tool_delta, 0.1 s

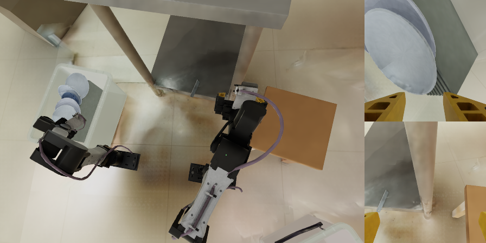R 105 620 223, 15 55 82, 98 2 -19, 94. L -715 886 206, -50 80 34, 48 58 -66, 35. Camera 1126, -13 96 23, 99 14 0

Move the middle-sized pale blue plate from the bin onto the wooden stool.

R500500500 L498508530503497503499
